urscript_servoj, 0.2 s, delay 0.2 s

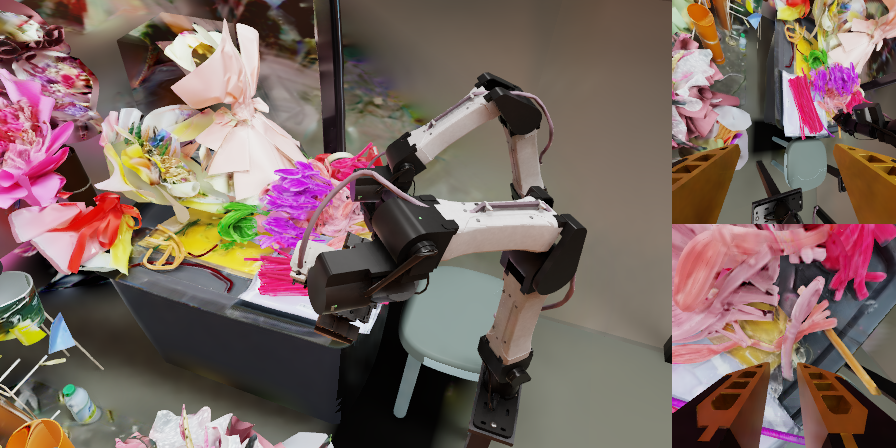R joints 30 110 74 -48 20 71, 346 -91 46, 25 -23 -94, -67 -74 0, 25. L joints 43 92 109 -94 40 30, 288 351 320, 56 -35 -75, 1 -90 43, 94. Camera 99 824 931, 27 -68 -68, -93 -36 -1
servoj([0.5239, 1.9195, 1.2858, -0.8313, 0.3446, 1.2438]) # right
rq_move(186) # right
servoj([0.7496, 1.6071, 1.8949, -1.6351, 0.6991, 0.5232]) # left
rq_move(0) # left

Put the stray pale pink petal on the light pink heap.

servoj([0.5227, 1.9417, 1.2480, -0.7834, 0.3441, 1.2347]) # right
rq_move(187) # right
